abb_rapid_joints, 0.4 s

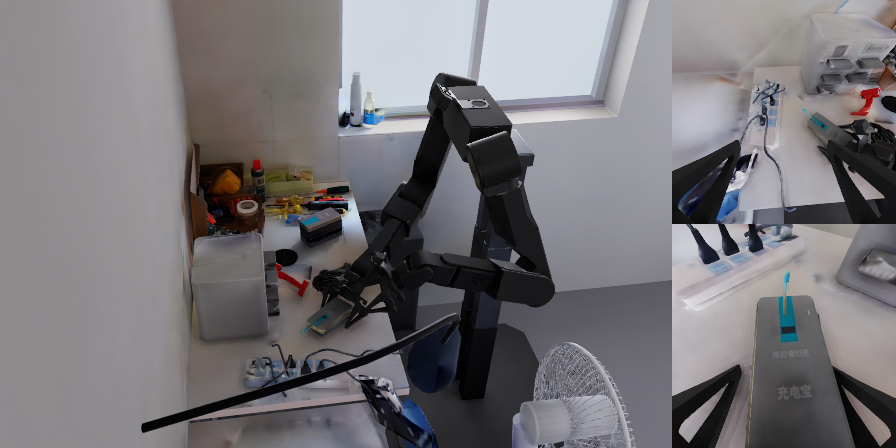R joints -15 -3 56 -62 -15 -11 22, 396 135 17, 60 50 -62, 64 -77 0, 99. L joints -19 -15 14 124 21 -4 -52, 330 297 229, 83 -4 -56, -4 -100 1, 99. Camera 551 1565 1337, -9 -82 -56, -99 11 0
T_ROB_R: MoveAbsJ [-15.4,-3.2,55.7,-61.8,-14.6,-11.0,21.9], vmax, fine, tool0;
T_ROB_R: g_MoveTo 99.0;
T_ROB_L: MoveAbsJ [-19.0,-15.1,14.0,124.1,21.3,-4.4,-52.0], vmax, fine, tool0;
T_ROB_L: g_MoveTo 99.3;

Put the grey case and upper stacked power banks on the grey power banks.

T_ROB_R: MoveAbsJ [-14.7,1.5,55.3,-78.1,-13.7,-13.1,33.8], vmax, fine, tool0;
T_ROB_R: g_MoveTo 99.8;
T_ROB_L: g_MoveTo 99.2;
